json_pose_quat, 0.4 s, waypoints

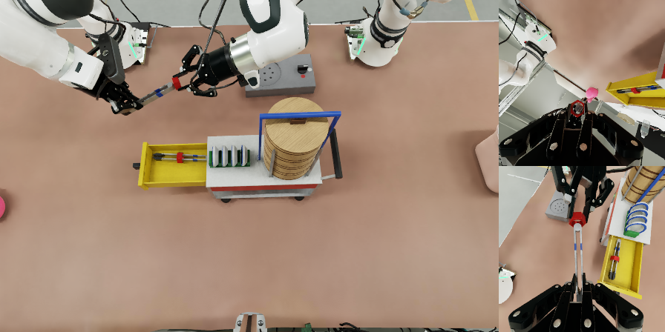R 398 -300 285, -12 36 -93, 94 34 0, 16. L 354 -174 318, 8 -91 -42, 81 30 -51, 32. Camera 829 27 933, -35 -2 -94, 0 100 -2
{"right": {"position": [0.398, -0.300, 0.285], "rotation": [0.156, -0.564, -0.803, -0.112], "gripper": 0.016}, "left": {"position": [0.354, -0.174, 0.318], "rotation": [0.275, 0.364, 0.759, -0.465], "gripper": 0.032}}

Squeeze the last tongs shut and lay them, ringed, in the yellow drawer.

{"right": {"position": [0.395, -0.294, 0.285], "rotation": [0.159, -0.563, -0.804, -0.111], "gripper": 0.000}, "left": {"gripper": 0.000}}
